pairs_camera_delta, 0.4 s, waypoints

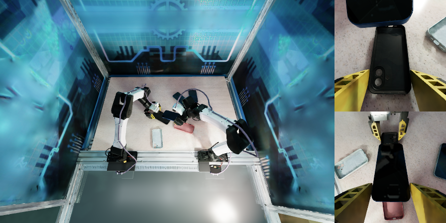R 78 40 967, -49 22 84, 47 -75 46, 71. L -87 17 1089, 58 64 50, -51 77 -40, 74. Camera 972, -1 -50 -87

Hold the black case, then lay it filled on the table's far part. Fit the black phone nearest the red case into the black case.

R: position x=-20 y=-2 z=-2 rotation rx=+2.8 ry=-2.4 rz=-0.5 grip=-42 | L: position x=-4 y=+12 z=+8 rotation rx=-2.2 ry=-2.2 rz=+0.0 grip=-41
